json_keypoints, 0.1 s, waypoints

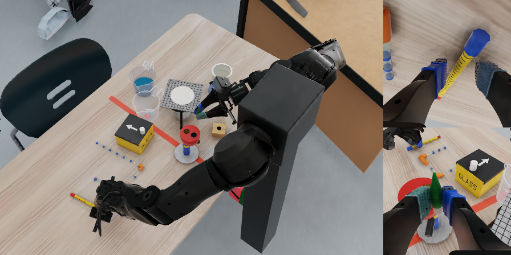R 258 -54 181, 46 83 -32, 88 -48 0, 12. L 341 316 16, 39 8 -92, -43 90 -10, 29. Camera -186 544 1206, 35 -44 -83, -78 -63 1
{"right": {"points": [203.2, -154.1, 219.1, 244.1, -46.8, 181.0, 272.0, -62.2, 181.0]}, "left": {"points": [294.6, 306.8, 126.5, 330.5, 338.5, 13.7, 351.6, 294.1, 18.8]}}

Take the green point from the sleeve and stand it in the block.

{"right": {"points": [188.2, -172.9, 207.1, 240.1, -71.9, 167.2, 257.0, -82.6, 167.0]}, "left": {"points": [294.6, 307.2, 126.6, 330.8, 338.7, 13.8, 351.7, 293.8, 19.0]}}
